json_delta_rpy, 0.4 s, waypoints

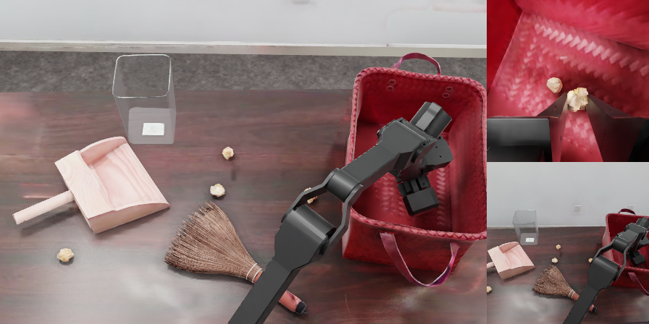R 277 -512 32, 21 -39 -90, -97 3 -24, 18. Camera -287 37 1074, 55 -18 -81, -31 -95 0

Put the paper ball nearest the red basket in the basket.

{"arm": {"position": {"x": -0.2, "y": 0.4, "z": -2.3}, "rotation": {"roll": 0.2, "pitch": 0.2, "yaw": 0.0}, "grip": 0.45}}
